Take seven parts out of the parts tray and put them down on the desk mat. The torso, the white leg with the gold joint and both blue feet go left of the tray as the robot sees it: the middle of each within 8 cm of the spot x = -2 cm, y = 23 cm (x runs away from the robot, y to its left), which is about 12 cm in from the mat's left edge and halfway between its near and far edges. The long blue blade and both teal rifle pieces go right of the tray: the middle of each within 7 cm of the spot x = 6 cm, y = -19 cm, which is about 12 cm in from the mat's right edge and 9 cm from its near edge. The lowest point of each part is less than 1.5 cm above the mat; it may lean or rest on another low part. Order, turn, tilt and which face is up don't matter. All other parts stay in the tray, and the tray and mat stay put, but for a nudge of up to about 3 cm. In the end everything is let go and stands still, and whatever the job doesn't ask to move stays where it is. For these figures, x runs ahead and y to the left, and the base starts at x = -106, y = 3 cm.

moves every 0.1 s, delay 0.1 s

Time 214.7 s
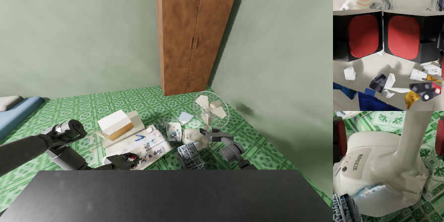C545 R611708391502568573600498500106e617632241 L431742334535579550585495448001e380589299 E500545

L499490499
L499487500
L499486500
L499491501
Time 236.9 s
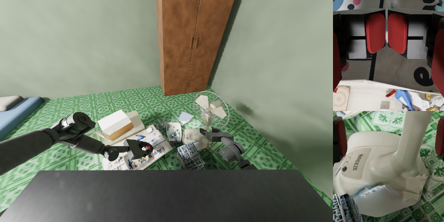C545 R611708391502568573600498500106e617632241 L464737355552577537558500419003e392585304 E500545

L500511499
L500509500
L500508499499500500506
L500506500
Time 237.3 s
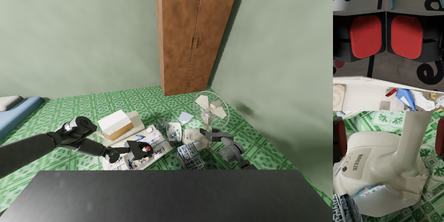C545 R611708391502568573600498500106e617632241 L464742355552577537559500419001e392590302 E500545

L500504500
L504502501501500499500
L508500504502501498500
L509500504502501498500
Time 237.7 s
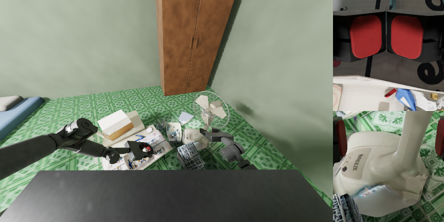C545 R611708391502568573600498500106e617632241 L465744355552577537558500419001e392592301 E500545

L510500505502501497500
L510500504501502497500e500511493
L509500503501502498500
L509500504502502498500
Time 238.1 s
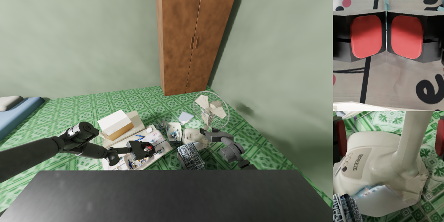C545 R611708391502568573600498500106e617632241 L469743357556574538557499418001e393596299 E500545

L509500504502501498500
L506500501
L502500500
L499497500
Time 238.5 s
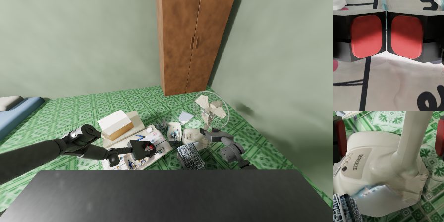C545 R611708391502568573600498500106e617632241 L471743359558572539556500417001e394598297 E500545

L498493499
L498489500
L499487500
L498486501
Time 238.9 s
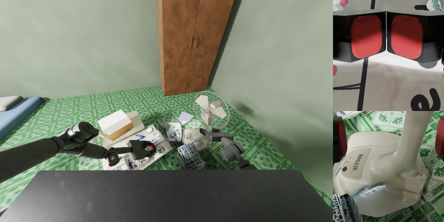C545 R611708391502568573600498500106e617632241 L473740358559571539555500417001e392595299 E500545

L498487501
L498486500
L497486499
L497486500
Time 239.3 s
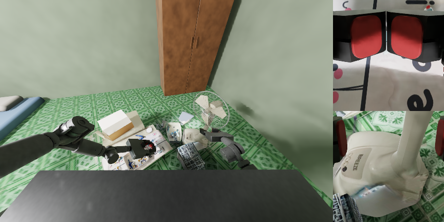C545 R611708391502568573600498500106e617632241 L472734358559571539555500417001e389589301 E500545

L497486500
L497486500
L498491501
L495494498500499499540
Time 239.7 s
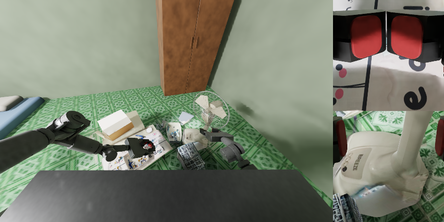C545 R611708391502568573600498500106e617632241 L471729357558572538555500417001e387584303 E500545

L491493494500499499540
L490493494501499499540
L490492495501499499540
L490492494501499499540
